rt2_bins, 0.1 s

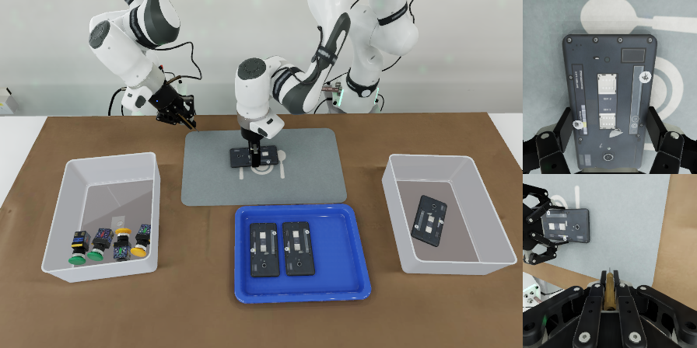R 319 -208 115, -3 47 -88, 6 -88 -47, 11. L 362 -19 8, -2 1 -100, 100 7 -1, 75. Camera 1037 -33 853, -58 3 -81, 3 100 2

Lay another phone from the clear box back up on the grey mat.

0 128 128 128 128 128 128 255 128 128 128 128 129 128 0
